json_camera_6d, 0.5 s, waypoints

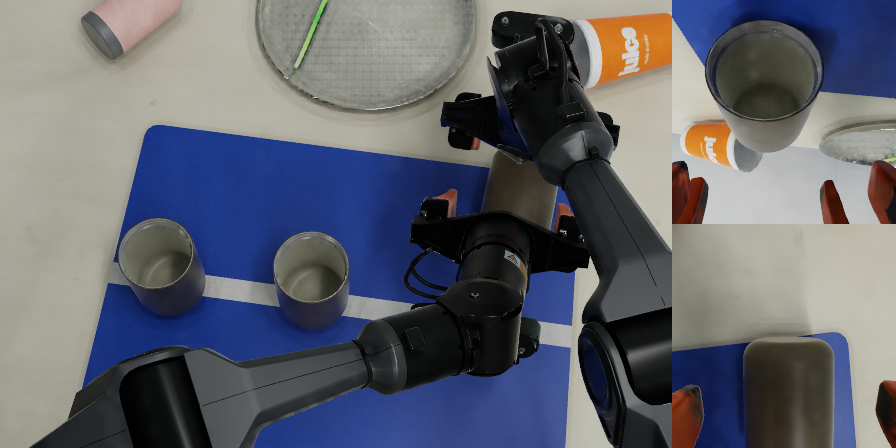R 194 -82 977, 17 17 97, 96 17 -20, 99. L 168 -12 954, 23 -41 88, -97 -14 19, 99. Camera 993, 0 -37 -93
{"right": {"position": [0.194, -0.082, 0.977], "rotation": [0.198, -0.971, 0.133, 0.965, 0.169, -0.202], "gripper": 0.099}, "left": {"position": [0.168, -0.012, 0.954], "rotation": [-0.047, 0.899, 0.436, -0.971, -0.143, 0.189], "gripper": 0.099}}

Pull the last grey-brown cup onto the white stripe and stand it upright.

{"right": {"position": [0.194, -0.082, 0.977], "rotation": [0.197, -0.971, 0.133, 0.965, 0.167, -0.203], "gripper": 0.100}, "left": {"position": [0.180, -0.006, 0.961], "rotation": [-0.078, 0.886, 0.456, -0.968, -0.177, 0.178], "gripper": 0.099}}
